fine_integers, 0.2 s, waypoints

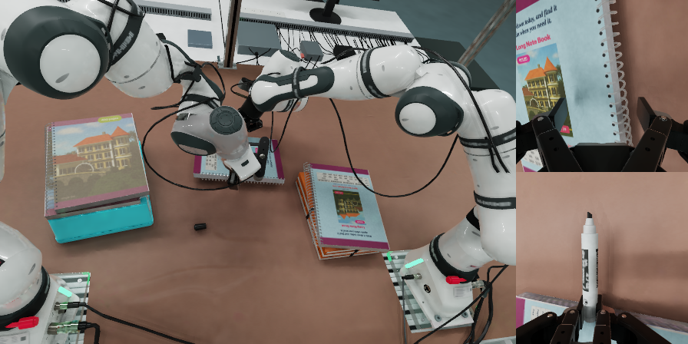R 552 6 24, 3 33 -94, -11 -94 -33, 16. L 348 22 52, 27 -25 -93, -91 23 -33, 78. Camera -251 201 865, 58 -23 -78, -14 -97 18
55186,557,2366,-28011,1600,-127,1639,34760,2173,5188,-18172,24110,-5716,7822

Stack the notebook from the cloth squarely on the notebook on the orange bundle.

52170,552,2358,-28192,1521,551,0,37187,805,7388,-17877,22031,-4446,7758
